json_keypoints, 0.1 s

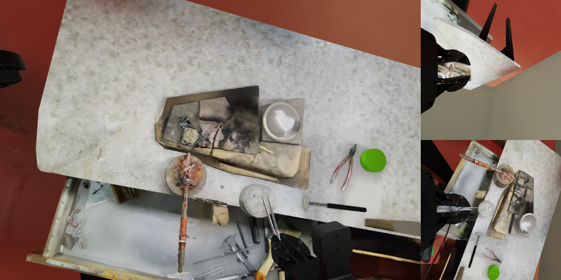R 219 -222 121, 28 10 -96, 36 -93 0, 10. L 440 333 160, 49 -68 -54, 38 -39 84, 31. Camera 310 72 743, 14 -17 -98, 19 -96 20
{"right": {"points": [186.1, -234.5, 235.8, 214.1, -208.2, 121.2, 224.8, -235.9, 121.3]}, "left": {"points": [381.4, 414.7, 225.4, 449.6, 322.7, 181.6, 430.3, 342.4, 139.3]}}

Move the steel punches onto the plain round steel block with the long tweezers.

{"right": {"points": [223.0, -256.7, 226.4, 259.1, -232.3, 113.8, 267.4, -258.6, 114.1]}, "left": {"points": [381.3, 414.8, 225.3, 449.5, 322.9, 181.3, 430.3, 342.5, 139.3]}}
